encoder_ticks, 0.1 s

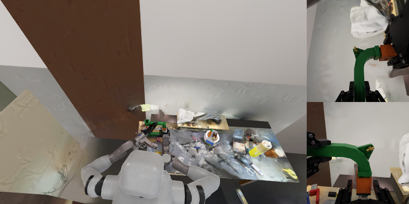R joints 28 42 -74 -109 35 -7 -62, 493 -108 157, 100 10 -1, 10 -99 3, 43. L joints -23 33 52 -110 55 14 -6, 491 -35 228, 77 -64 0, 0 0 -100, 20. Camera -102 -39 1193, 65 4 -76, 8 -100 2
2366,2530,1201,807,2448,1963,1341,43,1790,2427,2643,799,2669,2212,1975,20

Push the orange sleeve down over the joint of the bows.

2360,2524,1220,815,2449,1968,1357,43,1790,2427,2643,799,2669,2212,1975,7
